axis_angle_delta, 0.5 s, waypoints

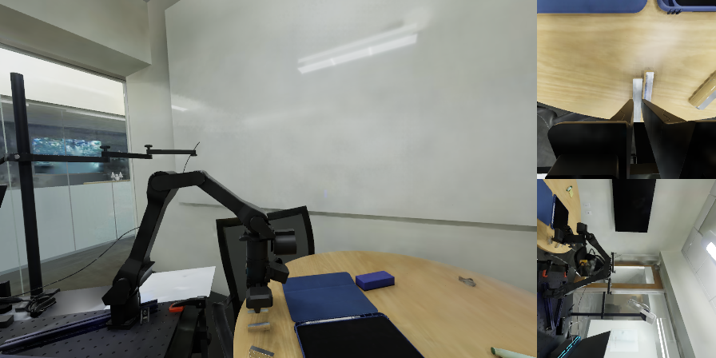R 333 59 50, -4 -1 -100, 21 -98 0, 7. Camera 433 -491 436, -10 99 -7, 99 10 -4

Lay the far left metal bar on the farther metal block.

position: 0.3 -1.0 -0.8; gripper: 0.0
